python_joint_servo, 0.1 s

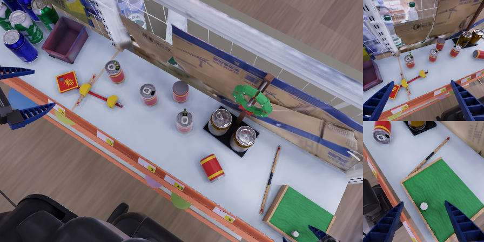R joints 39 -77 -39 -124 68 -58 39, 288 -318 70, 39 52 -76, 80 -59 0, 77. L joints 46 56 91 -123 -56 -81 -66, 238 419 277, 75 -33 -57, -37 -93 4, 102. Camera 201 4 843, 25 15 -96, 52 -85 0
right.servo_j([0.689, -1.338, -0.678, -2.166, 1.185, -1.019, 0.681])
right.gripper.move(0.077)
left.servo_j([0.808, 0.973, 1.588, -2.138, -0.979, -1.410, -1.152])
left.gripper.move(0.102)

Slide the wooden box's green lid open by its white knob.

right.servo_j([0.688, -1.336, -0.663, -2.164, 1.190, -1.010, 0.673])
right.gripper.move(0.066)
